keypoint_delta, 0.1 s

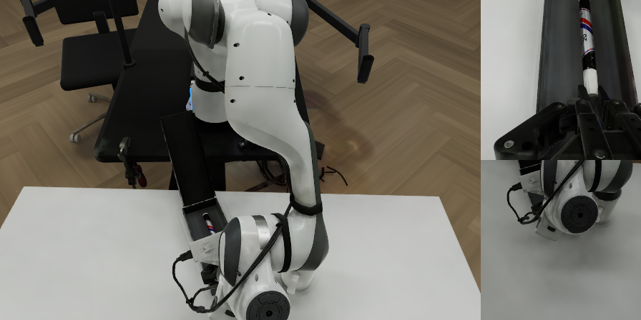R -40 800 425, -24 73 64, 92 -3 38, 14. Camera 827, 0 73 68, 100 0 0

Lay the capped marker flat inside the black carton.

R500507496509498506484500495
